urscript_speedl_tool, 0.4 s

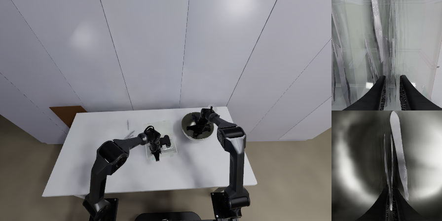R 188 895 497, -20 97 -10, 98 20 5, 4. L -72 887 373, -1 100 0, 19 0 -98, 14. Camera 913, -1 78 62, 100 1 0

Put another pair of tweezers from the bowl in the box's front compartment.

speedl(in_tool([-0.002, -0.006, -0.032, 0.00, 0.00, 0.00]), a=5) # right
rq_move(255) # right
speedl(in_tool([-0.002, 0.000, -0.055, 0.00, 0.00, 0.00]), a=5) # left
rq_move(221) # left
